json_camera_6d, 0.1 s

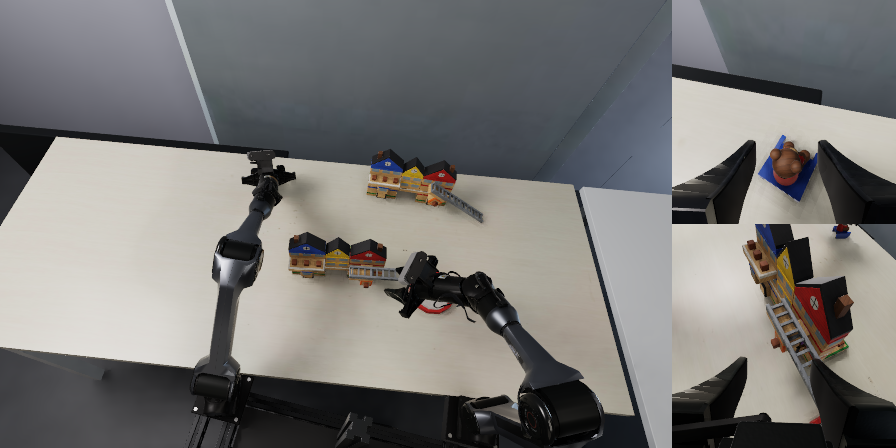R 145 140 950, -67 -1 75, 52 -72 45, 56. L -214 -172 1262, -13 -41 90, 99 -11 9, 51. Camera 1056, 3 -51 -86
{"right": {"position": [0.145, 0.140, 0.950], "rotation": [-0.534, -0.691, -0.488, 0.521, -0.723, 0.454], "gripper": 0.056}, "left": {"position": [-0.214, -0.172, 1.262], "rotation": [-0.062, -0.903, -0.424, 0.990, -0.110, 0.089], "gripper": 0.051}}

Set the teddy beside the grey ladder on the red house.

{"right": {"position": [0.145, 0.140, 0.950], "rotation": [-0.533, -0.691, -0.488, 0.520, -0.723, 0.455], "gripper": 0.056}, "left": {"position": [-0.214, -0.168, 1.274], "rotation": [-0.055, -0.908, -0.415, 0.990, -0.102, 0.093], "gripper": 0.050}}
